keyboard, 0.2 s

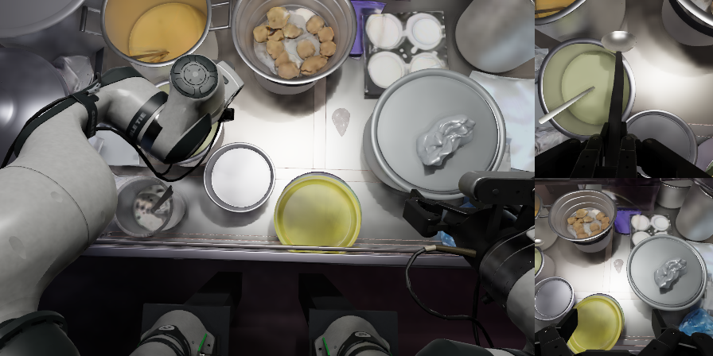R 264 516 40, 1 87 49, 100 0 -3, 89. L -163 803 254, -14 98 13, 99 14 -2, 18. Camera 1113, -1 99 13, 100 1 0

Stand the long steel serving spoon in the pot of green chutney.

L> a20 r13 s17 k4 e3 l1 x18
